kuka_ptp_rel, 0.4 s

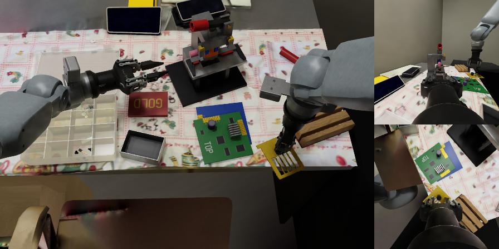R joints 62 71 -138 88 93 -23 -29, 488 -252 28, 0 0 -100, 90 -44 0, 43. L joints 160 65 -81 -41 -110 -31 55, 687 37 113, 32 -93 -17, -94 -33 0, 30. Camera 111 13 876, 47 -3 -88, -7 -100 0

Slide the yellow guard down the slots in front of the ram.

R: PTP_REL {A1 -1.24, A2 0.89, A3 -0.52, A4 -0.65, A5 0.97, A6 1.02, A7 0.70}
R: GRIP(42.2)
L: GRIP(30.1)
